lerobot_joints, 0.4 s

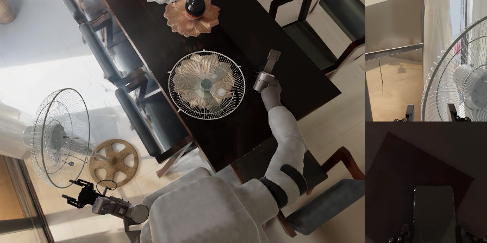R joints 19 45 -10 -48 70 25 -32, 451 -683 18, 39 -51 -76, -80 -60 -1, 69. L joints 38 8 21 -124 13 -7 65, 310 330 287, 74 66 14, 66 -75 0, 45. Camera 90 2 1136, 28 -15 -95, -48 -88 0
{"right_j1.pos": 18.6, "right_j2.pos": 44.6, "right_j3.pos": -10.3, "right_j4.pos": -47.8, "right_j5.pos": 70.5, "right_j6.pos": 24.7, "right_j7.pos": -31.9, "right_grip.pos": 98, "left_j1.pos": 37.9, "left_j2.pos": 8.5, "left_j3.pos": 20.9, "left_j4.pos": -123.7, "left_j5.pos": 13.5, "left_j6.pos": -6.7, "left_j7.pos": 64.6, "left_grip.pos": 64}

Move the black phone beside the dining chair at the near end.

{"right_j1.pos": 19.1, "right_j2.pos": 44.4, "right_j3.pos": -10.6, "right_j4.pos": -47.0, "right_j5.pos": 70.2, "right_j6.pos": 24.4, "right_j7.pos": -31.6, "right_grip.pos": 26, "left_j1.pos": 37.9, "left_j2.pos": 8.5, "left_j3.pos": 20.9, "left_j4.pos": -123.7, "left_j5.pos": 13.5, "left_j6.pos": -6.7, "left_j7.pos": 64.6, "left_grip.pos": 65}
